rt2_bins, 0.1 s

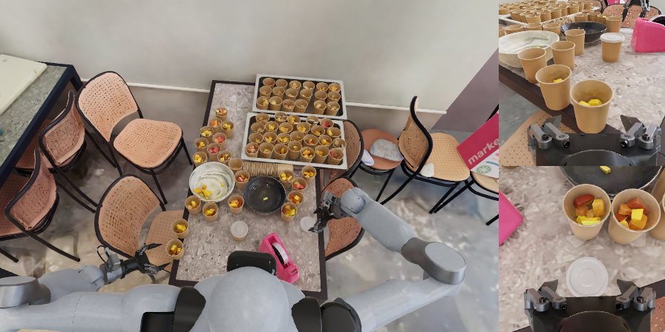R 468 -261 40, 12 35 -93, 95 -31 0, 90. L 272 349 60, 52 -69 -50, -80 -60 -1, 89. Camera -101 6 1298, 56 2 -83, 7 -100 2

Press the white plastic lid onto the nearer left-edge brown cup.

0 128 129 127 128 128 128 0 129 127 128 128 128 128 0
